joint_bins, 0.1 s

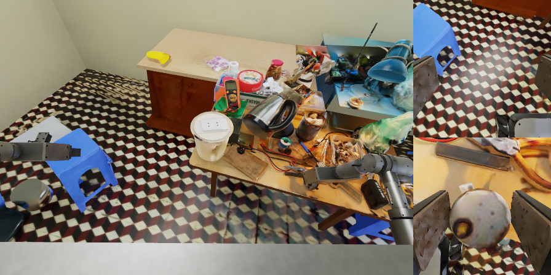R joints 89 -103 -69 -101 16 80 -11, 466 -435 82, 33 2 -94, 6 -100 0, 47. L joints 93 112 -86 -136 6 94 -13, 441 443 295, 57 0 -82, 1 -100 0, 78. Torso joints 199. Base. Camera 85 0 800, 64 -1 -77, 0 -100 1

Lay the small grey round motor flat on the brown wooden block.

139 124 122 134 121 130 133 7 128 128 128 128 128 128 128 255 128 128 128 128
